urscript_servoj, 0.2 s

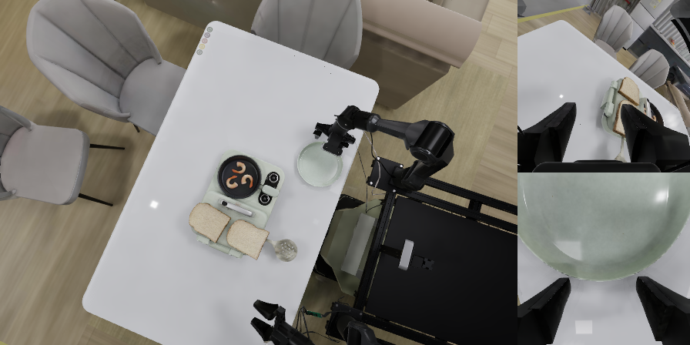R joints -10 105 -58 13 48 -110, 312 -326 21, 2 14 -99, 100 -1 1, 81. L joints 17 65 -38 -69 18 41, 345 319 234, 88 -5 -47, 23 -83 50, 56. Camera 465 22 1137, 5 -11 -99, -92 -39 0
servoj([-0.1803, 1.8308, -1.0116, 0.2197, 0.8298, -1.9220]) # right
rq_move(6) # right
servoj([0.2944, 1.1342, -0.6637, -1.2088, 0.3074, 0.7094]) # left
rq_move(84) # left

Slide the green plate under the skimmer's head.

servoj([-0.1610, 1.8197, -1.0034, 0.2292, 0.8331, -1.9063]) # right
rq_move(4) # right
rq_move(83) # left
